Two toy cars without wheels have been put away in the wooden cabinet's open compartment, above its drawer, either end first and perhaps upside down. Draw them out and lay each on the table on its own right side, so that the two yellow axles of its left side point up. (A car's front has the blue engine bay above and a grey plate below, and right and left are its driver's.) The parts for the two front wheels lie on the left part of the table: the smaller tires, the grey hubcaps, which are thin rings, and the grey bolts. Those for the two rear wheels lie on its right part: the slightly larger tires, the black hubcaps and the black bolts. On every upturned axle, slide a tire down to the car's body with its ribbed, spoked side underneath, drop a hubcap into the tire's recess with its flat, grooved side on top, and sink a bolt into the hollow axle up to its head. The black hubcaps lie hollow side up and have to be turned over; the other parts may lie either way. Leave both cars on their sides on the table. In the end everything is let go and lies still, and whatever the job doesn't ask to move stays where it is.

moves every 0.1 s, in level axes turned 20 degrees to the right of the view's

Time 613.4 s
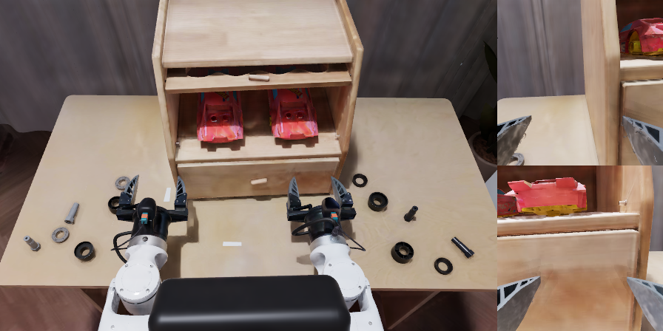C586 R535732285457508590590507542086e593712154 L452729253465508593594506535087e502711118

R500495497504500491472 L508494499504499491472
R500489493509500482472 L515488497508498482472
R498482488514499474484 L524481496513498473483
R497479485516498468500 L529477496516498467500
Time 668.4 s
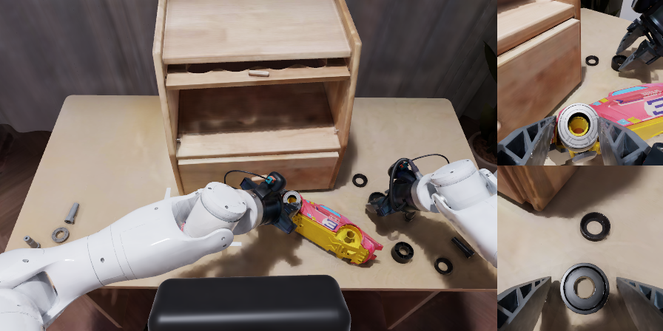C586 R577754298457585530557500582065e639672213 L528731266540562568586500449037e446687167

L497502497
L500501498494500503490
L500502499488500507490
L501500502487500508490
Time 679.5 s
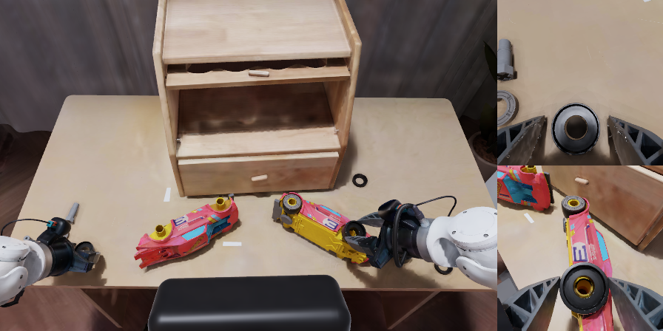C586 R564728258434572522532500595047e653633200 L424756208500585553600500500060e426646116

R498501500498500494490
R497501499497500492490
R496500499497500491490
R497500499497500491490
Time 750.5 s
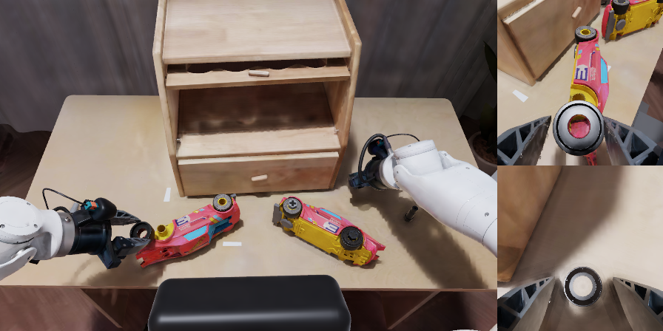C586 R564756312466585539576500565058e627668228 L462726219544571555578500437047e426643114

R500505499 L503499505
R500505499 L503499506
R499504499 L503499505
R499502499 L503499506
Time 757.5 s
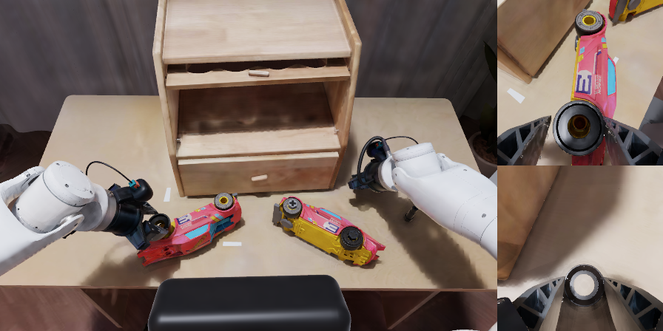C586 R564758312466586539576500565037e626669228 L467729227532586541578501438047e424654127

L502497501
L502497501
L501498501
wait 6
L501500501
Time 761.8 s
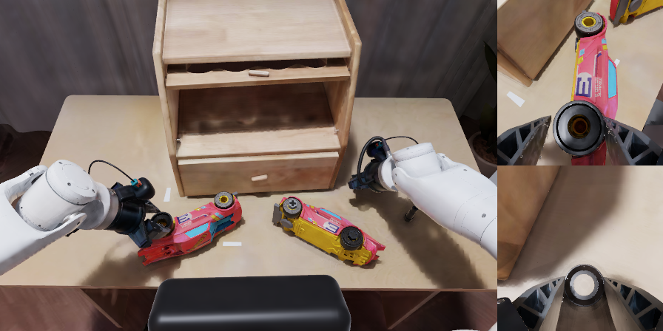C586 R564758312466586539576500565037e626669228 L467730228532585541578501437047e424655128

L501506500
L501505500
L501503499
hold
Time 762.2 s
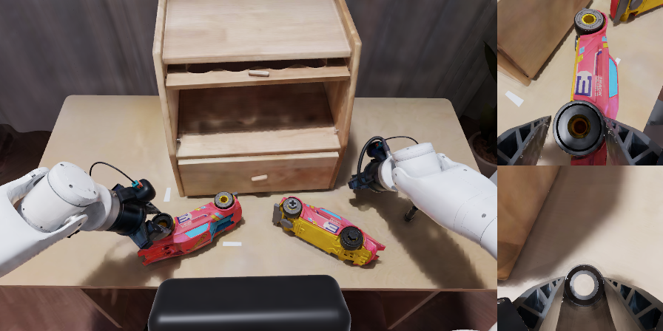C586 R564758312466586539576500565037e626669228 L467731228532585541578501438047e424655129

hold
hold
L500501500499500500514
L500501500499500500513
L500500501500500500511
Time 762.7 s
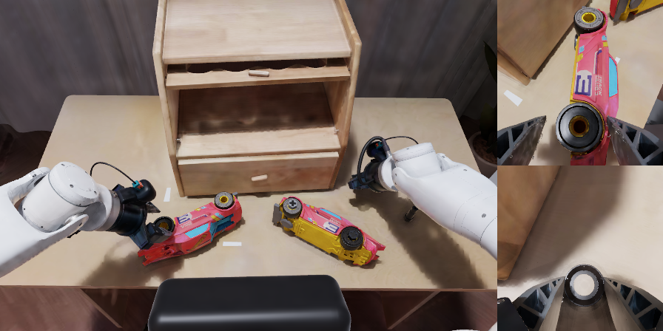C586 R564758312466586539576500565037e626669228 L467731228532585541578500437058e424655129

hold
hold
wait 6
R500490499 L500492500
R501480499499500501490 L500483500
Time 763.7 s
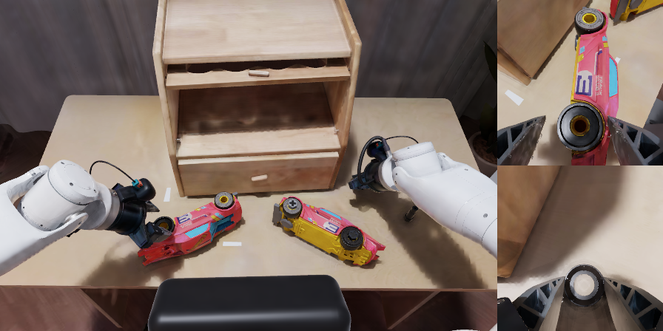C586 R565756311466586538576501565037e628667227 L467729228532586540578500438058e424655129

R506464492496502508490 L506475503503501495500
R511453484492503514490 L512472505505502491500
R519448478489504518490 L516474507507502486500
R521445473487504522490 L521476510509503482500
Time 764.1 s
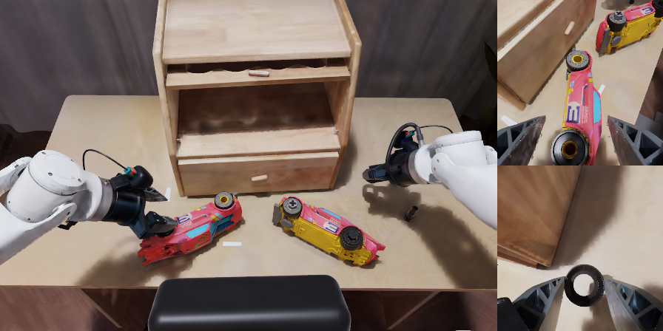C586 R568740305452582530576522561037e637660222 L472719230544577545576494435058e424653127

R519448471486505523490 L521481510510503481500
R513452469485505523490 L522482511510503480500
R493461466485505523490 L522482510510503479500
R478468466485505523490 L523482511510503479500
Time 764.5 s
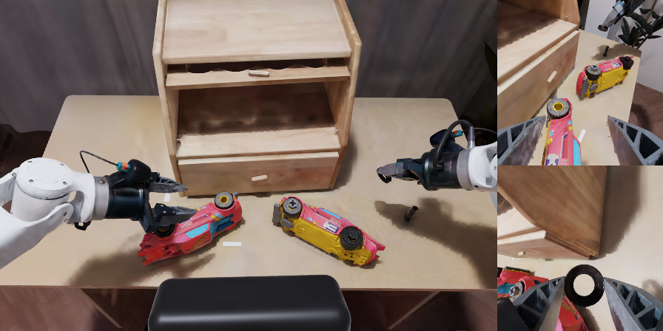C586 R570718290424563517563564543037e648651211 L484709236569549553568482429058e424655127

R461476463485504523490 L523483510509503479500
R454479463485504523490 L523483511510503478500
R450482460485503523490 L523483511510503479500
R450482461484504523490 L523483511509503479500
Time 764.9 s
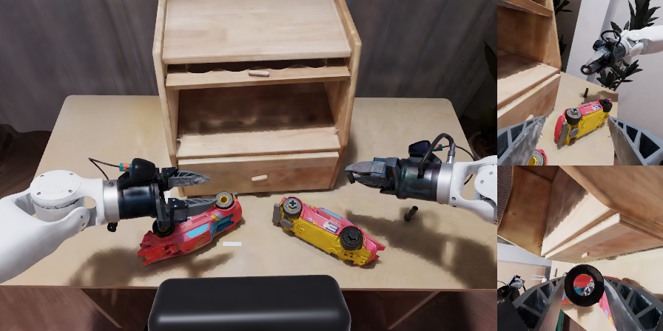C586 R553709278409540512541587526037e649650209 L493702240581521554558475423058e425662132

R450482460484504523490 L523482511510503479500
R449482459484504524490 L523483511510503479500e513536518
R448482459484503524490 L520485510508503481500e515534516
R449482459484503523490 L516485510508502483500
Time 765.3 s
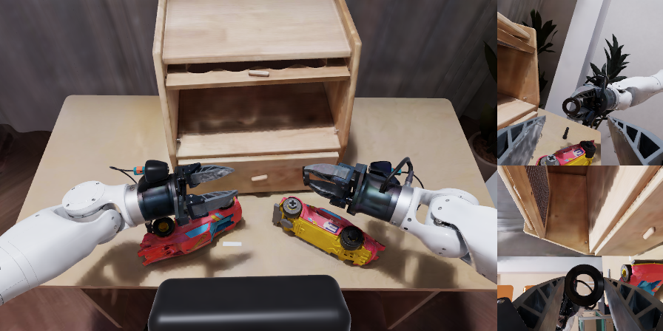C586 R530699261401505514505600500037e647656210 L504694244585485550544470415058e430676140

R455483463485503521490 L510489508506501488500
R460485467487502519490e489532502 L507494505503500492500
R472490477491501513490e491528500 L502497503502500496500
R482492485494502509490
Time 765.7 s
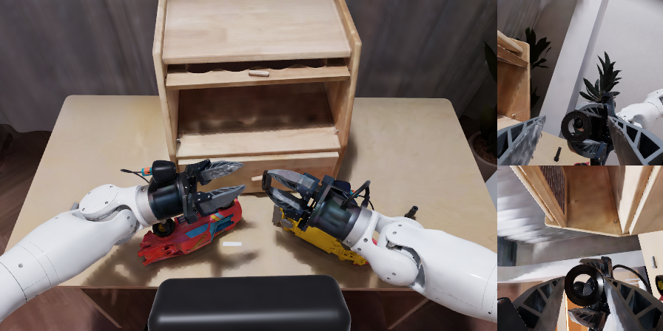C586 R515694250403484518481597484037e643666212 L506691246584474548540470413058e433681143

R491495494497501504490
R496497496
hold
hold
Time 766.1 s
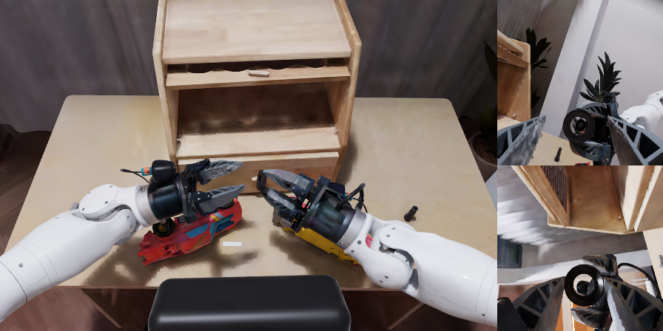C586 R514693249403483519479596482037e643667212 L506691246584474548540470413058e434681143

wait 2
L504501501
L509501502
L514503503
L517504504
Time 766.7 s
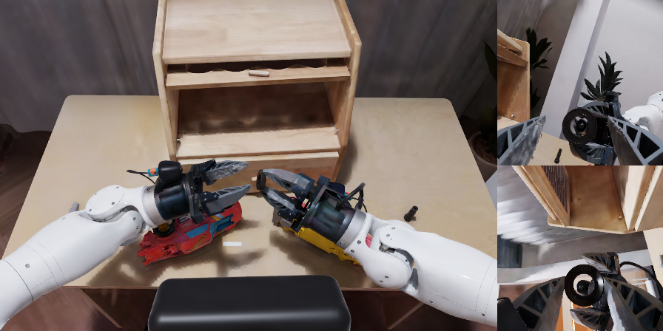C586 R514693249403482519479596482037e643667212 L510692248584474548540470413058e435682145

L516504504
L513504504
L509503503
L506502502
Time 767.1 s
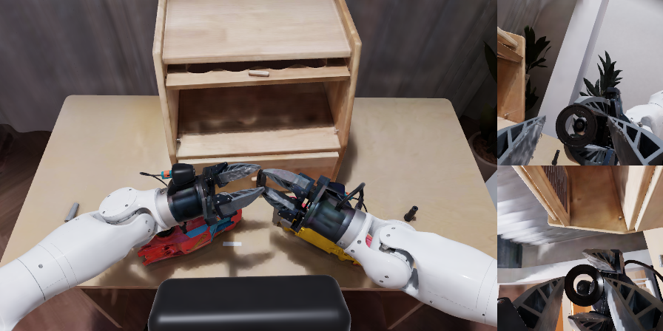C586 R514693249403482519479596482037e643667212 L514693249584473548540470413058e436684147

L503501501
hold
hold
hold
L500501500500499500460
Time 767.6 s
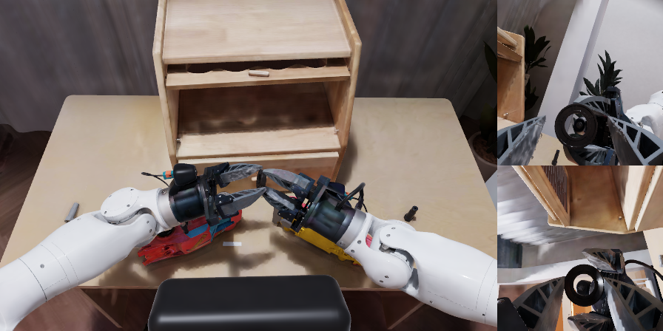C586 R514693249403482519479596482037e643667212 L515693249584473548540470413052e437684147

L500501500500499500460
L501500499500500500460
L501500499500500500464
L501500499500500500464
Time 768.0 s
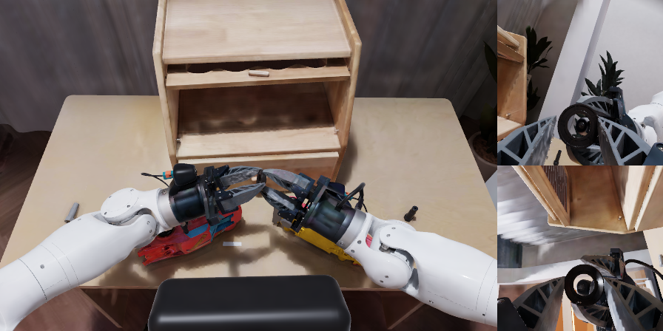C586 R514693249403482519479596482037e643667212 L515693249583474549541470414037e437685147

L501500499500500500464
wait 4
R500501500500501500520
R500501500500501500520
R500500500500500500517
L498500501
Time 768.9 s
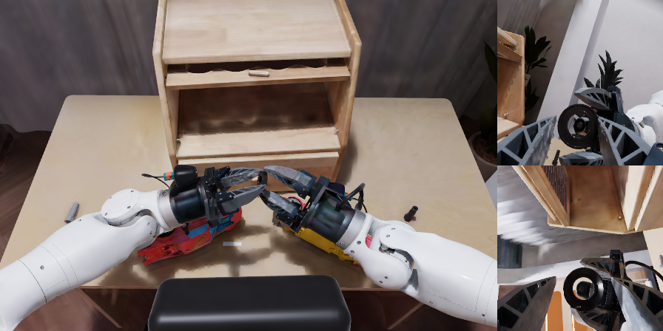C586 R514693249403483519479596482055e643667212 L515693249583473548541471414037e436684147

L498500501
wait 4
R509503504 L492499497499500501490
R518506507 L485498494
R529515514504500492500 L472504486498498508490
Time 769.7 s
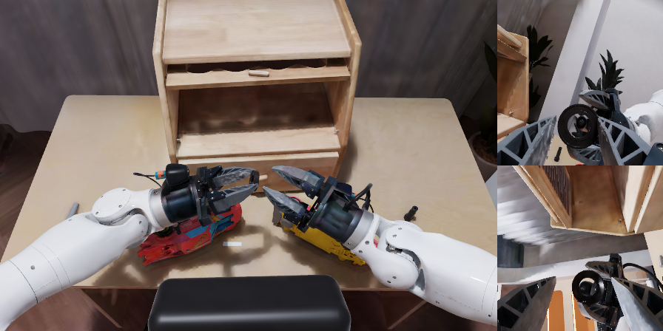C586 R519694251403483518480597483055e644664211 L510694247584477550542470414037e434681143

R536521518507499485500 L463513479495496514490
R541523523510499479500 L456519474493494519490
R542524525512499476500 L457522471492494521490
R543524526513499475500 L456524469492494522490
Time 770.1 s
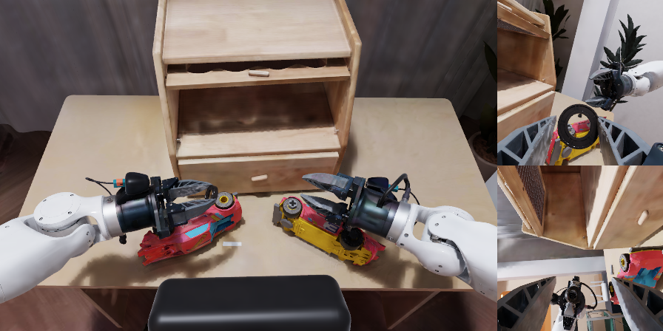C586 R535705259402511516511599497055e649654207 L491703236581506558557475422037e427665129

R543524527513499474500 L456524469491495522490
R543523527513499474500 L456525470491494522490
R543523527513499474500 L455525470492494522490
R543523526513499474500 L458527470491494522490
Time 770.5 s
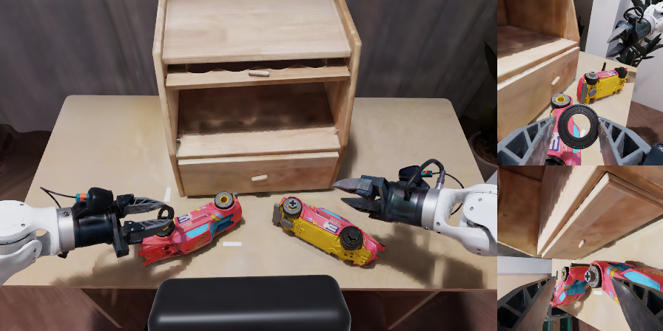C586 R553716269412544519547587515055e652647204 L472714224568539562571487431037e426648117

R543523526513498475500 L460528473491494522490
R543523526513498475500 L472527479492495518490
R543523527513499474500 L480526484493496515490
R543522526513499474500 L492520491496498509490
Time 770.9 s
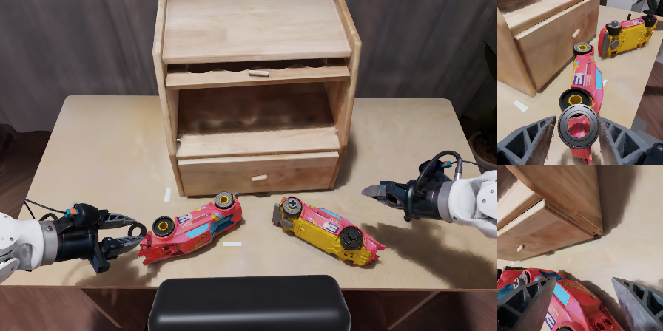C586 R571726279434570527575558531055e652645204 L460724217551561561578499437037e427640112

R542522525512499475500 L499515497498499504490
R542523524512499475500 L503509500
R541523524512498475500 L503503500
R536521521510498478500
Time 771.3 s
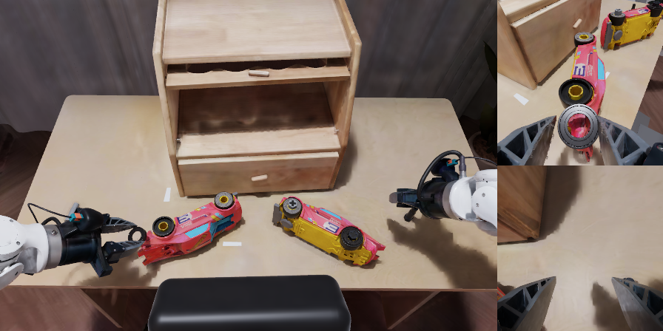C586 R588735290462583541589521541055e652647205 L460727216549563561578500438037e427640113

R532520518509499481500
R523516511506499486500
R515511507503500491500
R508506503502500495500
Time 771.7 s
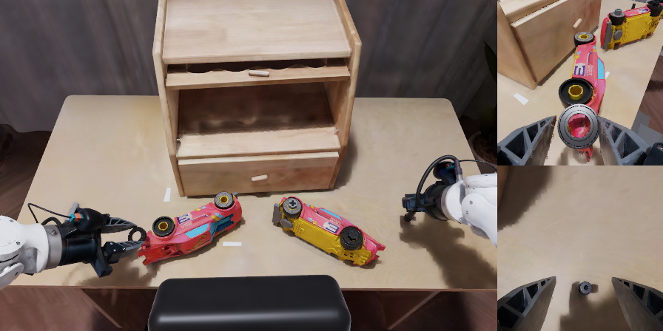C586 R597740295477585547590501543055e651649206 L460727216549563561578500438037e427640113

R503503500
R501502499
hold
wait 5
R500506500499500500481 L504500507
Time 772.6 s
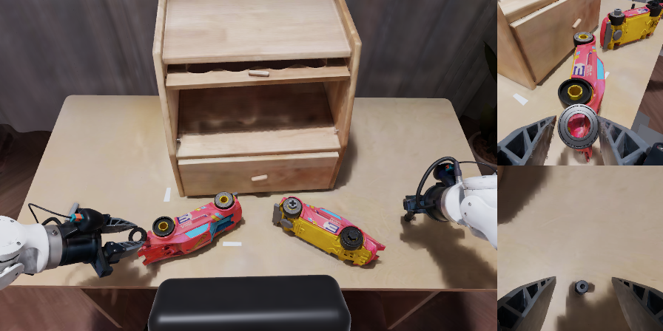C586 R597741295478585548590500543052e650650206 L460728216549563561578499438037e427641113

R500512499499500500481 L508501513
R500517499500500500489 L509500517
R501520499 L509501517
R501518499 L508501518
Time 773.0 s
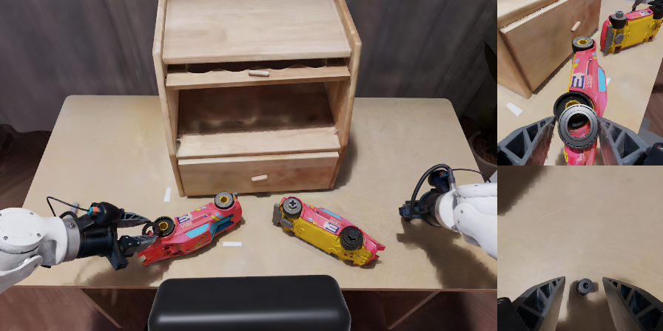C586 R597747295477585548590500543037e649652208 L465729222549563560578499437037e426646116

R501515499 L507500517
R501508500 L503499511
R501506500 L501500508
R501505501 L501501508
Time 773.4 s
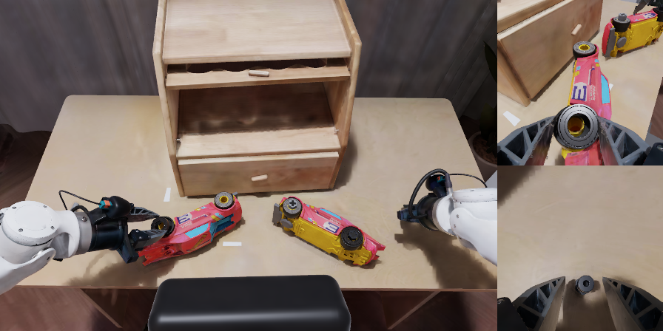C586 R597751294478585548590500543037e649654208 L467729227549563560578499437037e425650118

R500504500 L501501506
L499502504
L498503502
L498503501
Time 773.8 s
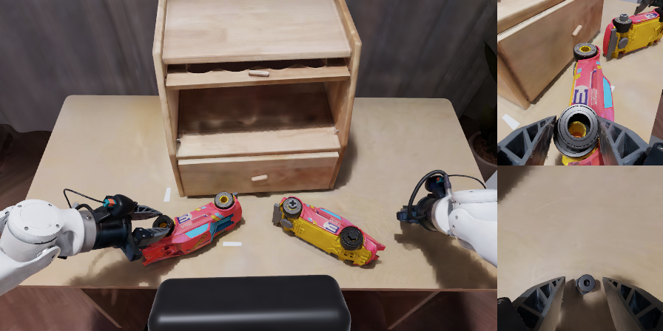C586 R597751294478585547590500543037e649654209 L468730228549562561578500437037e425652119

L497503500
L497503499
L497503498
L497502498
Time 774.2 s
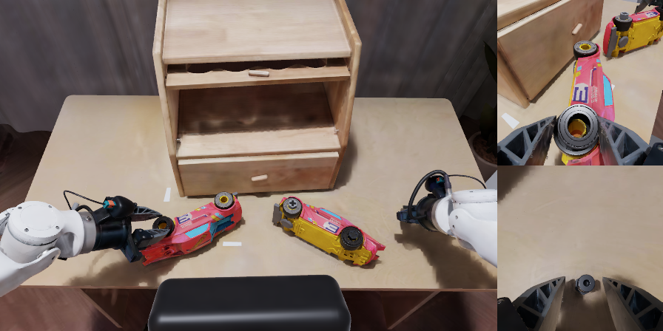C586 R597751294478585547590500543037e649654209 L468731228549562561578500437037e425652119

L496501498
L495501498
L496502498495500505490
L497503499490500509490
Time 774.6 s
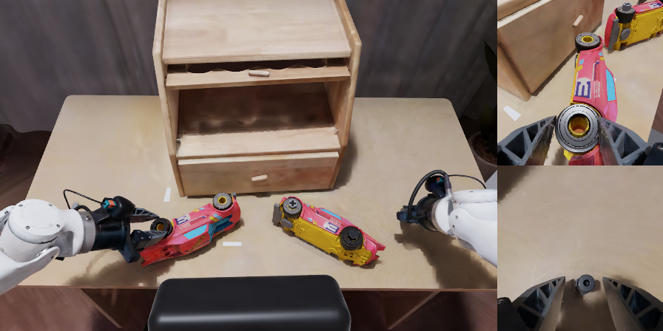C586 R597751294478585547590500543037e649654209 L466732227546568557578500438037e425652120

L500500502489500510490
L501501502488500509490
L502501501489500509490
L502501501490500509490
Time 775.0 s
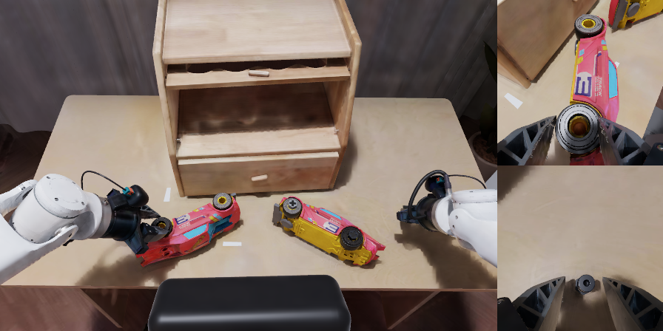C586 R597751294478585547590500543037e649654209 L467732227535582545578501438037e425656124

L501501501494500505490
L502501501
hold
hold
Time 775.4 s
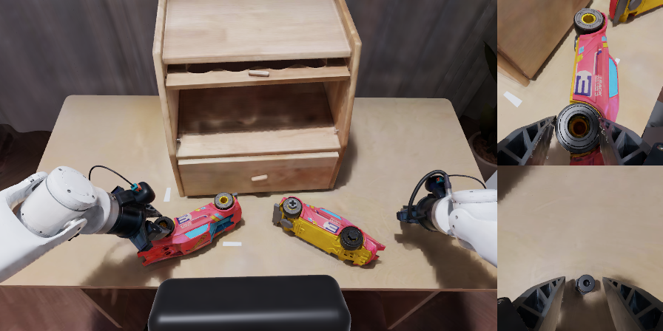C586 R597751294478585547590500543037e649654209 L467732228533584543578501437037e425657127

L499502499
L499502499
L499501499
hold
L499501499
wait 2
R500500500500500500464 L499501499499500500514
R500500500500500500464 L499501499499500500513
R500500500500500500479 L499501499500500500511
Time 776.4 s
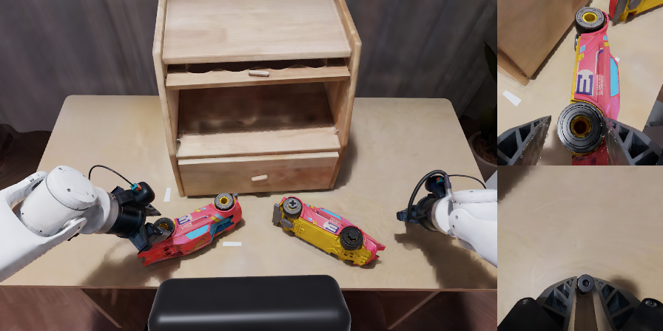C586 R597751294478585547590500543014e649654209 L467732228534584542578500437048e425657127

R500500500500500500488
R500500500500500500488
R500500500500500500488
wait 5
R500490500 L500491500
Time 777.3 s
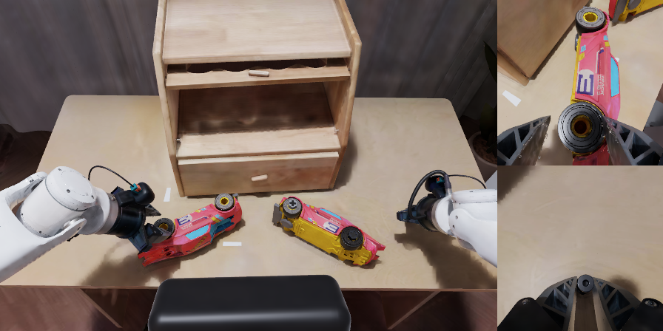C586 R597751294478585547590500543014e649654208 L467732227533585542578500437049e425657127

R500481500 L500481501
R493470498500500505490 L508472505502498493500
R485465494499500510490 L515469508503496486500
R473466486498501517490 L520473509503493480500
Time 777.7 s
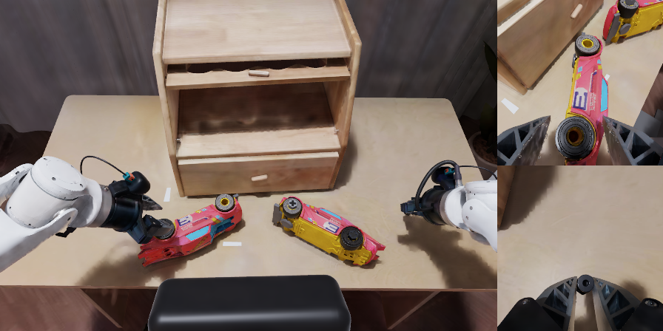C586 R593740292469583546590511542014e651648205 L471722229543579545580490441049e425655125

R463469480497501522490 L525477511504491476500
R458472475497500525490 L526480511504490474500
R457473474497501527490 L526480511504490472500
R457476471495501528490 L526481511504490472500
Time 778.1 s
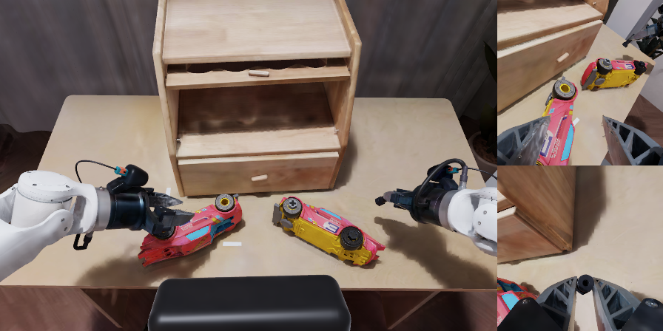C586 R575727283439567543579546539014e653642201 L482714233562555556578461452049e425655123

R456476471495501528490 L526482511504489473500
R457477471496501527490 L528482510504490472500
R456477470495501528490 L530481509504491472500
R457477470495501528490 L529480509504490472500
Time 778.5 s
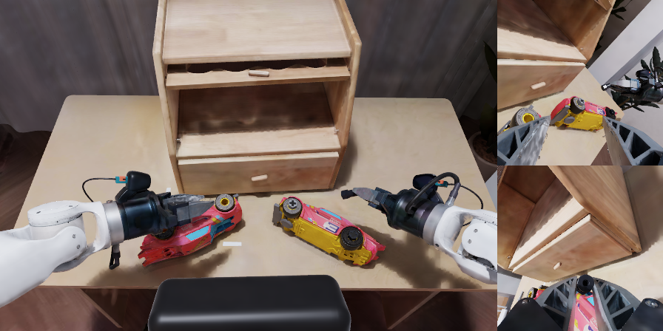C586 R556716272418538542554577535014e653642201 L493706238568524569564434461049e426661123

R456477470495500528490 L530480509504490471500
R455477470495500528490 L530480509504491471500
R455476471495501528490 L529480509504491471500
R455476470495500528490 L526481508503492475500e517539502
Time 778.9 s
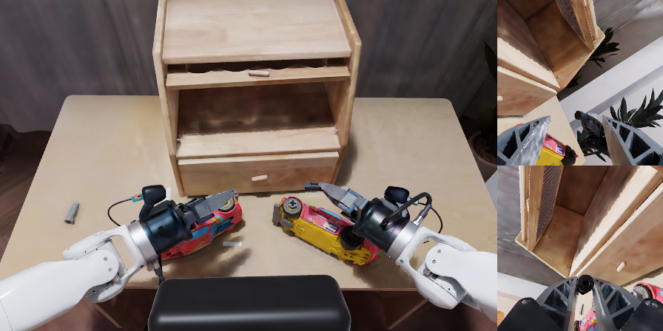C586 R538705261409503542517594530014e651651205 L504700241561494579538415464049e430672125

R455476470495500528490 L523484507503493478500e520538501
R460479474495501525490 L514484507503494484500
R465481477495500522490e484545503 L509489505502496489500
R476487484497500516490e487536499 L504493503502497494500
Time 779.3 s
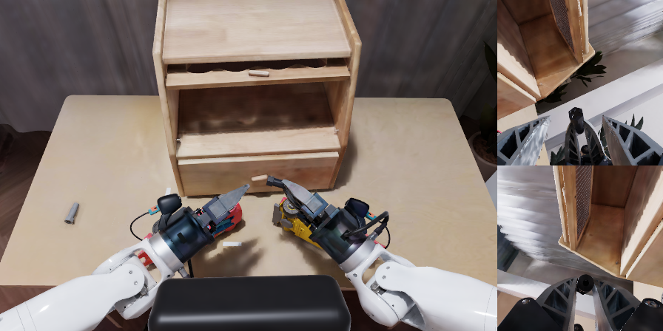C586 R522696251413475543484596524014e645667208 L510695243552480583523409464049e435682126

R486491491498501511490 L501496501
R493496497499501505490 L499497501
R498499499 L500497502
L499497502
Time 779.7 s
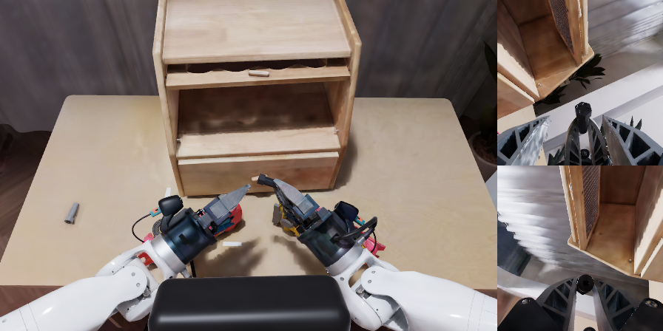C586 R520694250415469544478595523014e643672208 L510695243551480583522409464049e436683126

L499497501
L499497501
L500498501
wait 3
L503497503500501500490
